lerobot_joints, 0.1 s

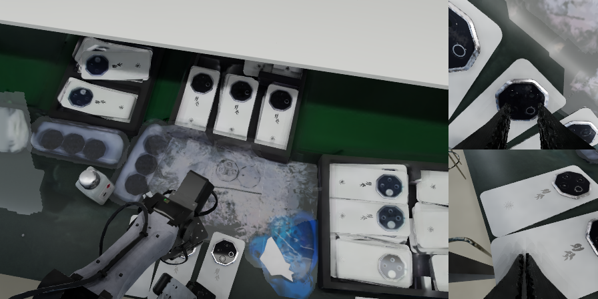R joints 70 98 18 42 4 4, 134 126 15, 35 71 -61, 90 -43 1, 6. L joints -20 93 50 -45 0 -57, 241 113 27, 1 0 -100, 60 -80 1, 29. Camera 102 3 951, 36 5 -93, 15 -99 0
{"right_j1.pos": 70.5, "right_j2.pos": 98.1, "right_j3.pos": 18.5, "right_j4.pos": 42.2, "right_j5.pos": 4.1, "right_j6.pos": 3.7, "right_grip.pos": 6, "left_j1.pos": -19.7, "left_j2.pos": 92.9, "left_j3.pos": 49.5, "left_j4.pos": -45.4, "left_j5.pos": -0.5, "left_j6.pos": -57.4, "left_grip.pos": 31}

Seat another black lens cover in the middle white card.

{"right_j1.pos": 70.4, "right_j2.pos": 97.6, "right_j3.pos": 19.2, "right_j4.pos": 39.7, "right_j5.pos": 3.5, "right_j6.pos": 3.6, "right_grip.pos": 5, "left_j1.pos": -19.6, "left_j2.pos": 94.2, "left_j3.pos": 48.1, "left_j4.pos": -42.9, "left_j5.pos": -0.5, "left_j6.pos": -57.3, "left_grip.pos": 30}
